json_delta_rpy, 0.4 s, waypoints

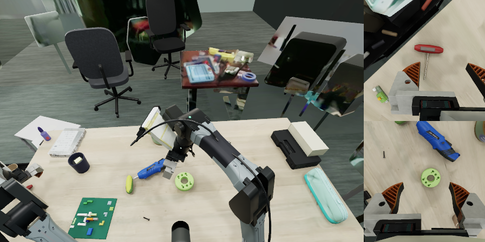R 321 8 212, 10 26 -96, 94 -35 0, 108. L 321 674 74, 24 19 -95, 74 -67 5, 108. Camera -69 -7 831, 70 -3 -71, -6 -100 -1

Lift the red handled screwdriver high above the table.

{"right": {"rotation": {"roll": 0.0, "pitch": -0.1, "yaw": 0.0}}, "left": {"position": {"x": -4.7, "y": 22.7, "z": -2.1}, "rotation": {"roll": 2.2, "pitch": 1.0, "yaw": 0.8}}}
